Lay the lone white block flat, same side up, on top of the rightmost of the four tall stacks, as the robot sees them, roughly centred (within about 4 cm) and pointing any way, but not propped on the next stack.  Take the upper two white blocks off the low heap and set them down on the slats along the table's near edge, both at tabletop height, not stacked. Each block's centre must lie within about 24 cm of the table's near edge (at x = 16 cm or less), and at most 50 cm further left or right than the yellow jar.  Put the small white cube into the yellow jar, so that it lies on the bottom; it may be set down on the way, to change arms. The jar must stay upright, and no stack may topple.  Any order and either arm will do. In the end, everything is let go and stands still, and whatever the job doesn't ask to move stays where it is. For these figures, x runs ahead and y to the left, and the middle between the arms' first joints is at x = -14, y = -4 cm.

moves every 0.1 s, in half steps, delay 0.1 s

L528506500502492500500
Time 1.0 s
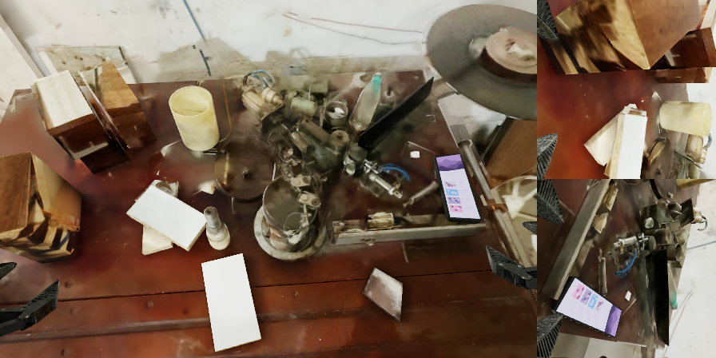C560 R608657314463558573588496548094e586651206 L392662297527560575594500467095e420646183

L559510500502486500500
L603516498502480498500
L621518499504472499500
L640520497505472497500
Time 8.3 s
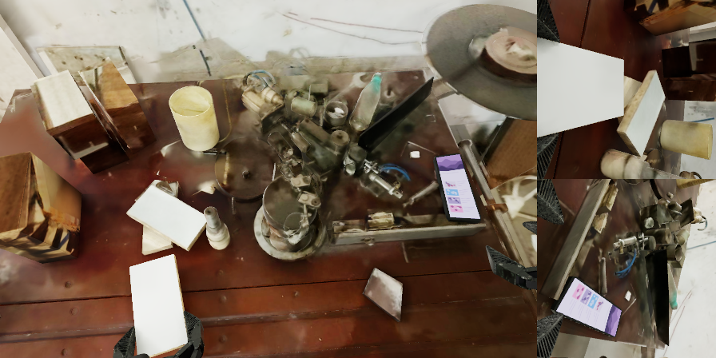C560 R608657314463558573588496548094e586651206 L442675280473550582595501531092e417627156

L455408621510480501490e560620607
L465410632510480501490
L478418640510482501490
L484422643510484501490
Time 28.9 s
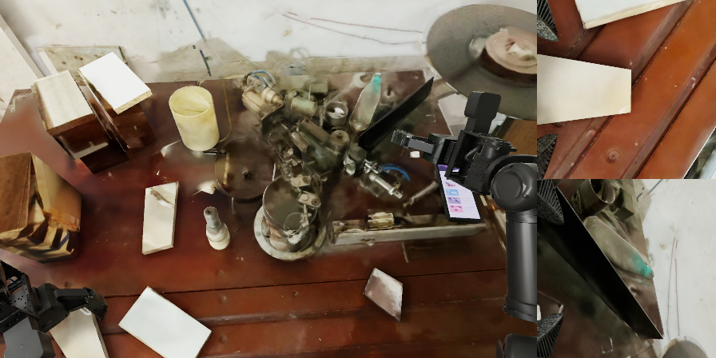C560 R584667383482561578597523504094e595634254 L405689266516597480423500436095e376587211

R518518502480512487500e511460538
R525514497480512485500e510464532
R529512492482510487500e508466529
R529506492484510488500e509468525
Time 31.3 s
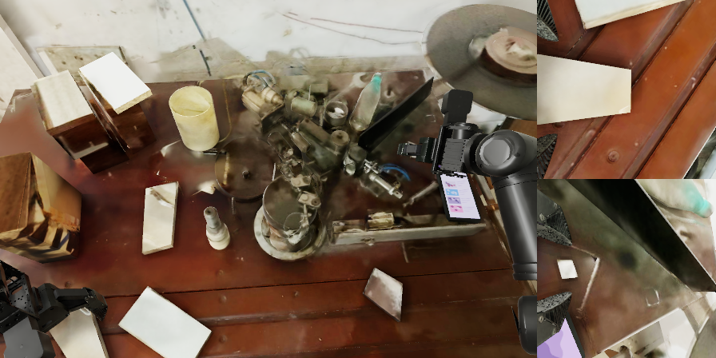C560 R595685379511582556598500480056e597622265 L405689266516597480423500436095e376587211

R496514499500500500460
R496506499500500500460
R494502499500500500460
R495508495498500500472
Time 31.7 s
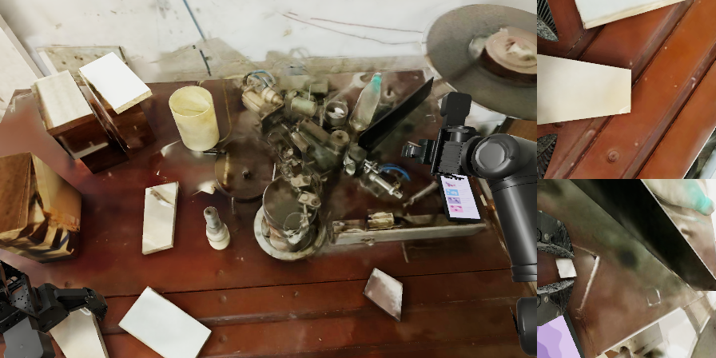C560 R596686380512581557598500480025e596622265 L405689266516597480423500436095e376587211

R493510495498498500479
R493510495498498502479
R495510495498500502479
R495510493
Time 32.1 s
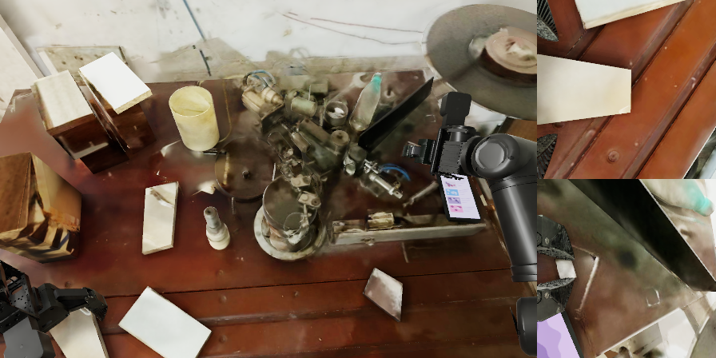C560 R596686380512581557598500480022e596622265 L405689266516597480423500436095e376587211

R495510493
R495510493
R495508495
R495508495
R495508495
R495508495
R495508493
R497508494
R495510495
R497508495
R497508495
R497508495
R493484491498486500490
R490458488498474500490
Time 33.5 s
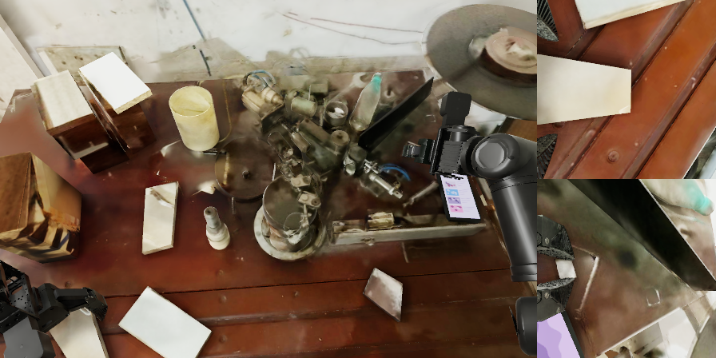C560 R595686379510582557598500482022e598622265 L405689266516597480423500436095e376587211

R481432463500454498490
R473412448506440499490
R469424419505442495490
R460442399503448494490
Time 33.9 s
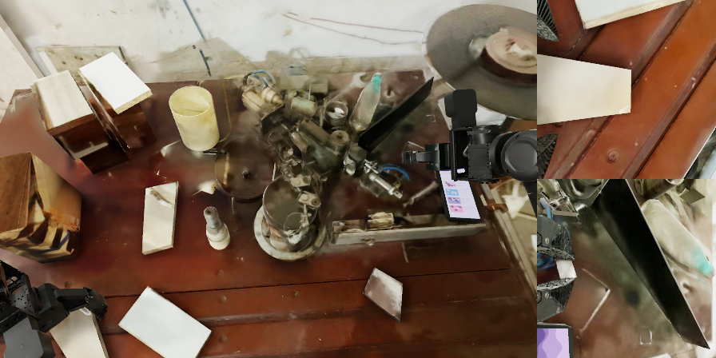C560 R586675369488582556599502517022e609617259 L405689266516597480423500436095e376587211

R444456393505454497490
R445466391505460497490e570456433
R435474390503464496490e559456442
R438480392503468494490
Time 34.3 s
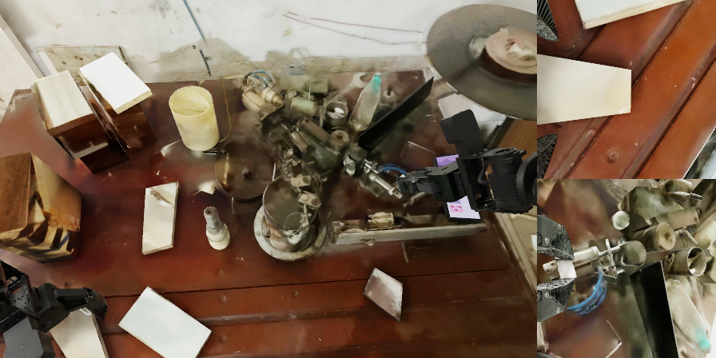C560 R573668346472582550588502547022e623611246 L405689266516597480423500436095e376587211

R426484397502472498490
R423488398502474498490
R415492399504476499490
R413496403504480501490
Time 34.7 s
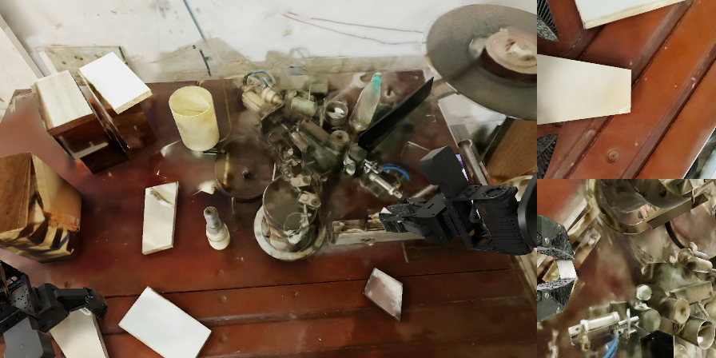C560 R557666324464583543577501564022e629607239 L405689266516597480423500436095e376587211

R404500406502482500490
R399502411502486500490
R386504417502486502490
R384506423504488503490e458552528
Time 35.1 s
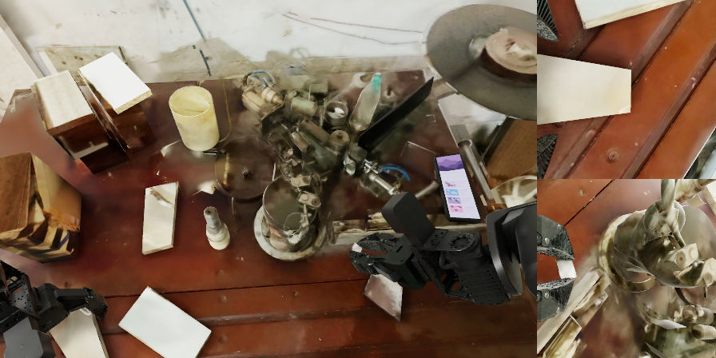C560 R539668305460583539570500572022e626612238 L405689266516597480423500436095e376587211

R376508432503492505490e442560536
R374510436501496504490
R366514447501500504490
R361520456501504504490
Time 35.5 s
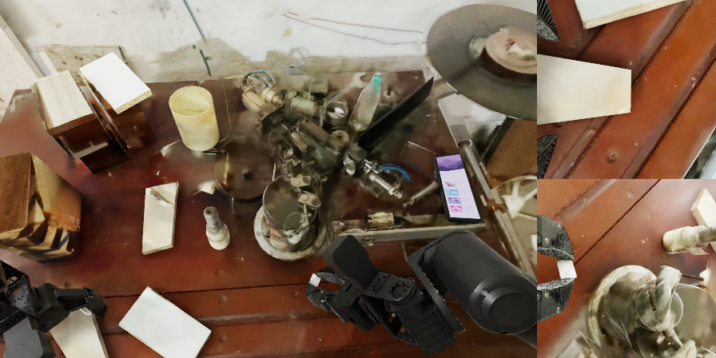C560 R517673291460583538568499574022e614626243 L405689266516597480423500436095e376587211

R373528470501510504490
R387532482501516504490
R430532492499518504490
R460532494497516504490
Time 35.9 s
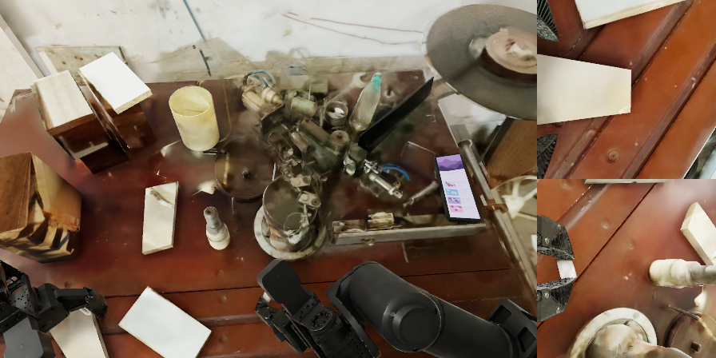C560 R495680286462582543574499567022e594639246 L405689266516597480423500436095e376587211

R489526505500510500490
R496520501e504498499
R499506506502502502533e511494506
R505498511504502501533
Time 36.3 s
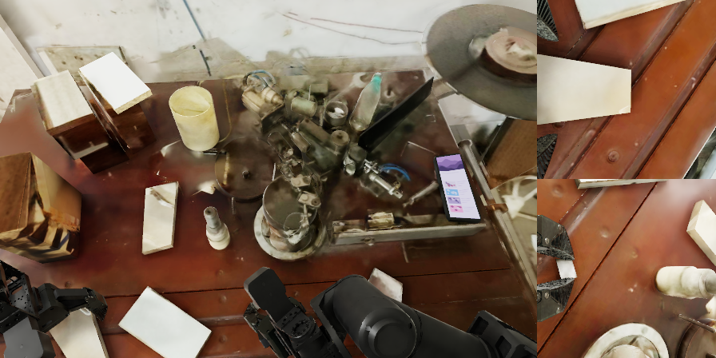C560 R491686284464583543577501564023e590643243 L405689266516597480423500436095e376587211

R505494511504502501529
R501492510502502500512
R501492510
R501492510
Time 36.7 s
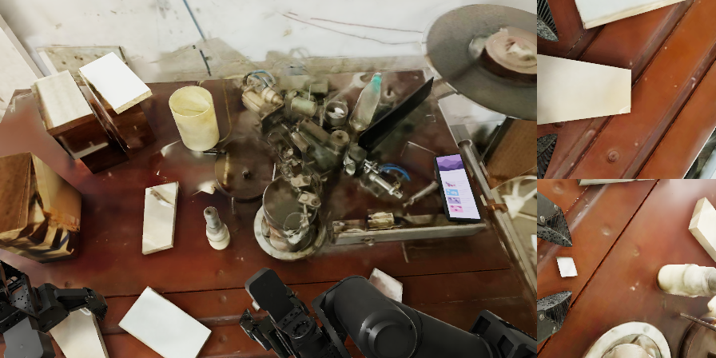C560 R492686285464583543577500563053e591642243 L405689266516597480423500436095e376587211

R499494506
R501496504
R501496504
R501498504
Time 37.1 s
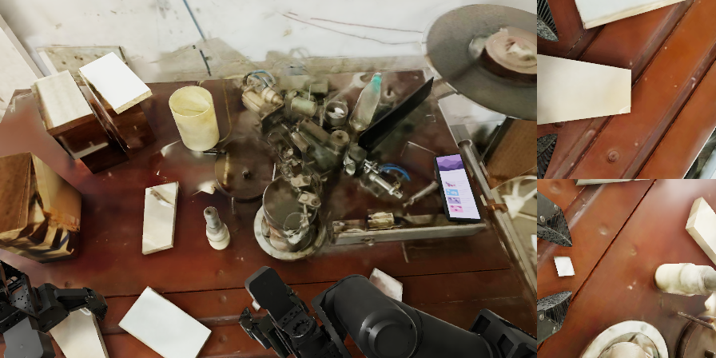C560 R491686285464582544578500563054e591642244 L405689266516597480423500436095e376587211

hold
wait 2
R512480490 L500476500
R525458479502498502500 L500450500
R562452490504496503517 L515442506501482496495
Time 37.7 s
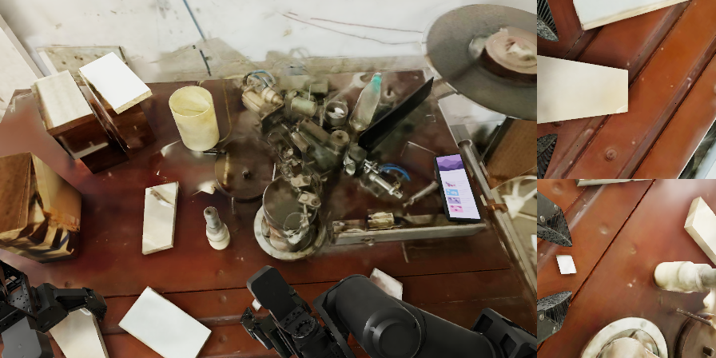C560 R493682284464582544578500563054e594640243 L405686265517596479423500436095e376586210

R598460506506494503518 L533446511501464492495
R630466524508494503533 L567464513502448488489
R645470528508494501524 L597478518502440486490
R643474530508496499521 L611490514500438484486
